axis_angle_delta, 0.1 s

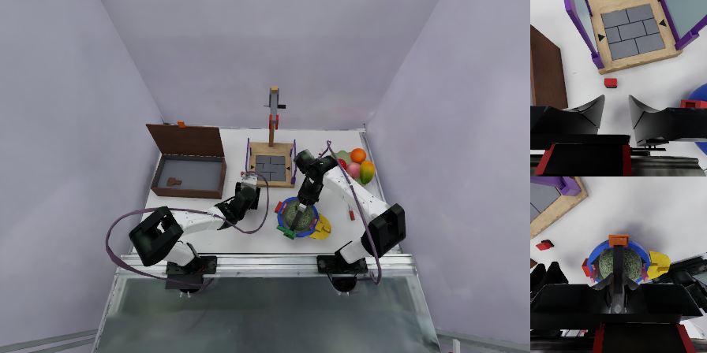R 223 -154 154, 13 -4 -99, -46 -89 -2, 18. L 285 74 79, 82 -24 -53, -28 -96 1, 51. Camera -132 25 973, 50 -2 -87, -1 -100 2

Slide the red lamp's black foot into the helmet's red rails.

right rotation: -0.04 -0.64 0.77 0.1; gripper: 0.0
left position: 0.9 0.5 -0.8; rotation: 0.94 -0.32 0.13 0.4; gripper: 5.2
